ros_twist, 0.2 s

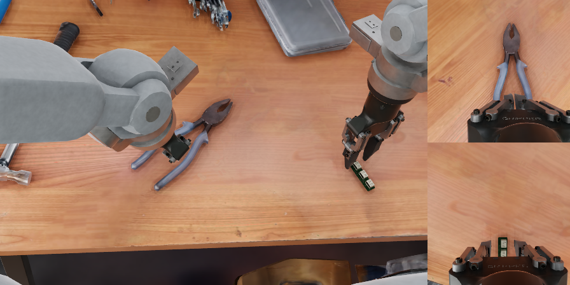R 443 -230 21, -12 -6 -99, 41 -91 0, 35. L 466 69 22, 29 -31 -91, -73 -69 0, 5. Camera -8 190 855, 49 -19 -85, -10 -98 16

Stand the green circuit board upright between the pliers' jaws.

right_twist: {linear: {x: -0.005, y: 0.000, z: -0.020}, angular: {x: 0.00, y: 0.00, z: 0.00}}
right_gripper: {position: 0.035}
left_twist: {linear: {x: -0.004, y: -0.002, z: -0.003}, angular: {x: -0.01, y: 0.01, z: 0.01}}
left_gripper: {position: 0.005}
